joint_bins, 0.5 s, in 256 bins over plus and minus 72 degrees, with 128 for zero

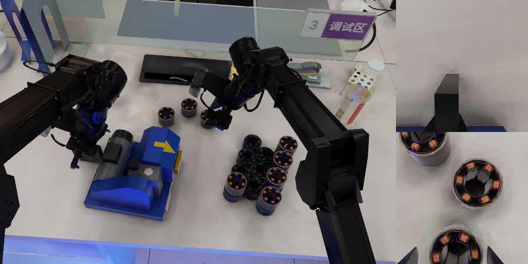R joints 15 150 142 -63 -24 -51, 531 -78 42, 14 47 -87, 94 -33 -2, 55. L joints -20 127 110 -73 -19 -98, 421 209 59, 6 30 -95, 98 -20 0, 14. Camera 3 -2 715, 58 -5 -82, -3 -100 4

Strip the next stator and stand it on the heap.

128 126 119 136 129 128 81 128 128 128 128 128 128 0
